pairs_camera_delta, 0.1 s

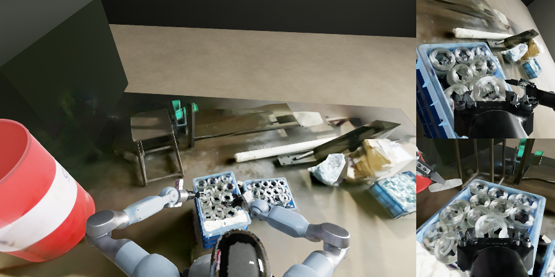R 128 396 1357, -50 7 86, 75 -46 47, 72. L -9 356 1302, 68 18 71, 73 -19 -65, 72. Camera 1782, 1 -65 -76

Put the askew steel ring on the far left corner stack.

R: position x=-5 y=-8 z=-9 rotation rx=-3.4 ry=-4.5 rz=+7.8 grip=-40 | L: position x=+0 y=+0 z=+0 grip=-41
